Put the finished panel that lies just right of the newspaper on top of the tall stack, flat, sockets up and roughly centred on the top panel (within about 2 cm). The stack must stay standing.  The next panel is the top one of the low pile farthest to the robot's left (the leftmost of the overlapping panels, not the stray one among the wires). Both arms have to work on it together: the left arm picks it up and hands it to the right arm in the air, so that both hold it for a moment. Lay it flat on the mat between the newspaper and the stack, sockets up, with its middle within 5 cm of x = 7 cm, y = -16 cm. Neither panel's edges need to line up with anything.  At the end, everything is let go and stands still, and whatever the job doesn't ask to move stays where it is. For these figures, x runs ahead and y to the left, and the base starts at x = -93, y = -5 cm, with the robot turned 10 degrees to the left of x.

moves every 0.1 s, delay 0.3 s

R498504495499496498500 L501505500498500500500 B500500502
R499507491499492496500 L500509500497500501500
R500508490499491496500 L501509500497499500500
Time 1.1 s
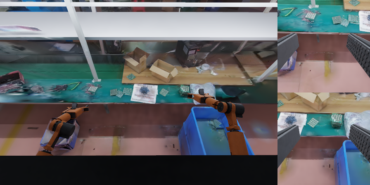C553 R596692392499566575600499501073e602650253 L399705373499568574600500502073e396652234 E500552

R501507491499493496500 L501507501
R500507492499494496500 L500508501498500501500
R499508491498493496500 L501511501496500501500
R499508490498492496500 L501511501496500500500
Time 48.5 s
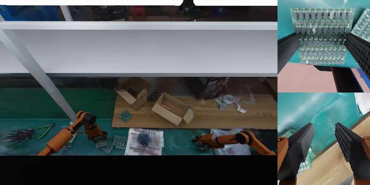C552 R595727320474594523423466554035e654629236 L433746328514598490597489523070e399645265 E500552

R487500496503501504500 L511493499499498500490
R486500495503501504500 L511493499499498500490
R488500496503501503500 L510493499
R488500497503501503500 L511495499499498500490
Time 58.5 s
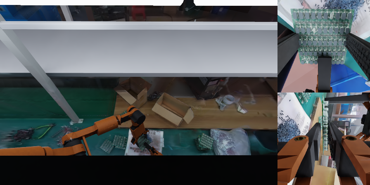C552 R512729318436528572481404521011e608649227 L507733322519596480574500567069e437629289 E500552

hold
L500501500500499500514
L500501500500499500505
hold
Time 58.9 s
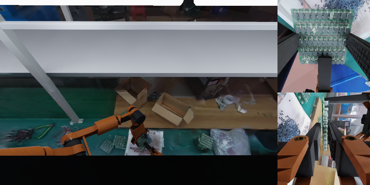C552 R512729318436528572481404521011e607649227 L507733322519596480574500567069e437629289 E500552

hold
hold
hold
L499495501
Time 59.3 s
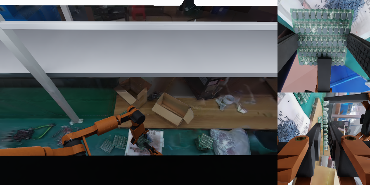C552 R511729318436528571482404521011e607649227 L506733322519596480573500568072e437629289 E500552

L498489502
L497487503
L498492502
L496493501
L494490501
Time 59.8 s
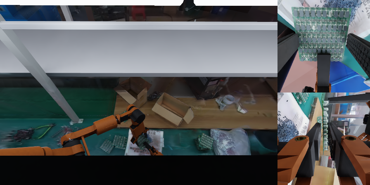C552 R511728319436527572483404521011e607649227 L506730323519596480573499568072e436630289 E500552

L494489500
L493488501
L493488501
R504501501500501499490 L491492499
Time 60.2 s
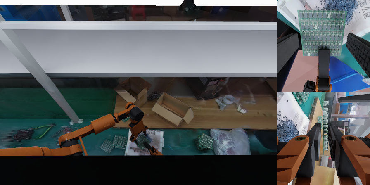C552 R511728319436527572482404521011e607649227 L505726324519596481573499568072e433631289 E500552

R508502502500502499490 L488495498
R509502502499502500490 L487495497
R508502501499502500490 L487495497
R509502501499503499490 L487495497
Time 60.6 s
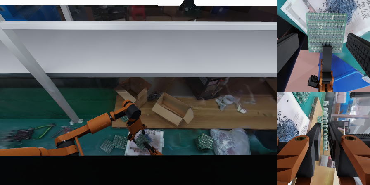C552 R511728319436528572482404521011e607649226 L501721324519596481573499568072e429632288 E500552

R509502501 L487495497
R506502501499501500490 L490497497
R508502502499503500490 L492499498
R512502503499504499490 L492499498
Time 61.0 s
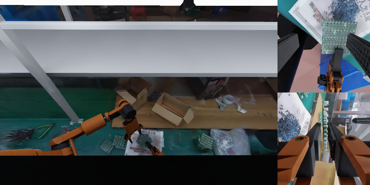C552 R515729319439529574482404523011e608649224 L496719323519596481573499568072e424634287 E500552

R514503502498503499490 L491498497
R513503502498503500490 L491498497
R514503503499504499490 L491498498
R514503502499504499490 L491498498
